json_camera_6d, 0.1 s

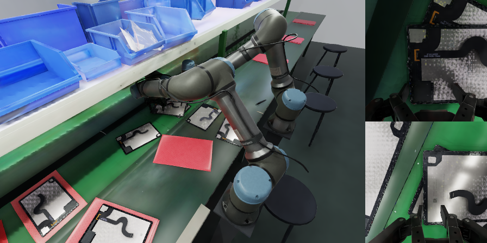R 14 -121 1251, -7 71 70, -98 -18 9, 39. L -177 -80 1229, 6 73 68, 98 8 -18, 88. Camera 790, 0 -72 -69
{"right": {"position": [0.014, -0.121, 1.251], "rotation": [-0.191, 0.678, -0.710, -0.979, -0.184, 0.087], "gripper": 0.039}, "left": {"position": [-0.177, -0.080, 1.229], "rotation": [0.190, -0.677, 0.711, 0.980, 0.084, -0.181], "gripper": 0.088}}

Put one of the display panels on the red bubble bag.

{"right": {"position": [0.014, -0.120, 1.252], "rotation": [-0.192, 0.677, -0.710, -0.979, -0.186, 0.086], "gripper": 0.038}, "left": {"position": [-0.176, -0.078, 1.232], "rotation": [0.191, -0.675, 0.712, 0.979, 0.084, -0.183], "gripper": 0.088}}
